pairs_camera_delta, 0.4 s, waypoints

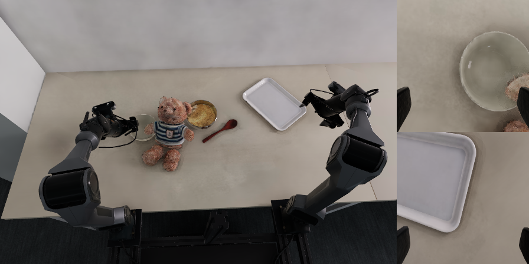R 444 -71 938, -12 15 98, 74 67 -1, 99. L -291 -13 931, 5 1 100, 97 -24 -5, 99. Camera 945, 1 -46 -89

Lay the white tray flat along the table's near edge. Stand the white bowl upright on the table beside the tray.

R: position x=+10 y=+2 z=+13 rotation rx=-2.3 ry=-1.4 rz=+2.7 | L: position x=+1 y=-1 z=+1 rotation rx=-0.4 ry=+0.4 rz=-0.2
